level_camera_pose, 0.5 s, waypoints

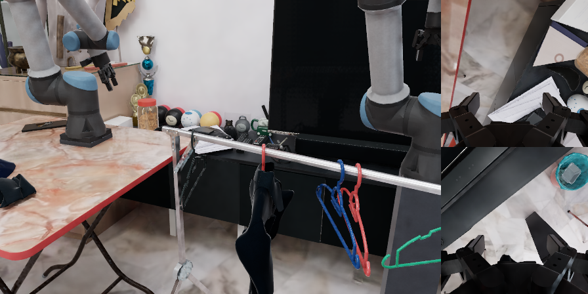R 718 177 1397, -2 100 -1, 48 0 -87, 85. L -493 353 1840, 32 95 7, 2 -8 100, 85. Camera 1229, 0 33 94, 100 0 0
R679544599498600499548500413085 L377588710532595507502492600085

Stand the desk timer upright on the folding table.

L425593731521597507522488597085
